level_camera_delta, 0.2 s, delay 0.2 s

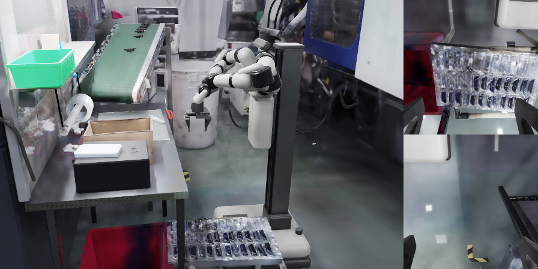R -24 682 2044, -1 100 0, -99 -1 -11, 89. L -21 593 1699, -1 100 -1, 99 2 13, 76. Camera 628, 0 34 94, 100 0 0

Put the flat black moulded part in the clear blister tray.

L430444526501497499484
